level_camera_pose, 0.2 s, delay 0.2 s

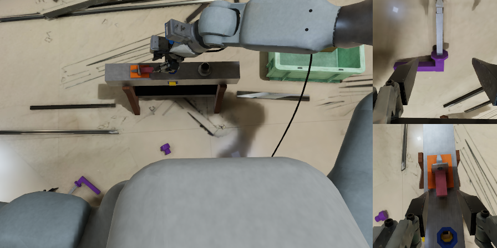R -98 858 323, -58 81 -2, -2 1 100, 36. L -456 1115 -86, 15 92 35, -75 -13 65, 63. Camera 1196, 0 99 16, 100 0 0
R476714331442581498498501600036 L386779228515592535425487565063

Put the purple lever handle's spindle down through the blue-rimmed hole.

L386782229515592536424487564034
